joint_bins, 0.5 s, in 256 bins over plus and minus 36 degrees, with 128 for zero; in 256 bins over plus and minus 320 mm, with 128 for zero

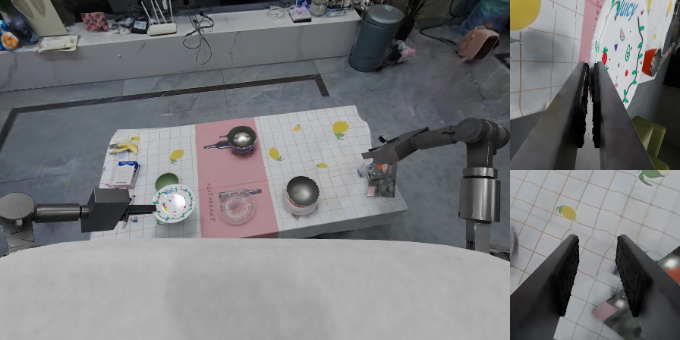R joints 124 -66 -87 -77 41 92 -35, 560 -405 165, 38 32 -87, 54 -84 -7, 27. L joints -81 -93 70 -121 -52 102 -18, 351 336 146, 30 -70 -64, 25 -59 77, 3. Torso joints 14. Base. Camera 64 -1 883, 51 0 -86, 1 -100 0

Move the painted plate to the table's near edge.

128 128 128 128 128 128 128 75 131 127 128 140 130 118 141 0 128 128 128 128
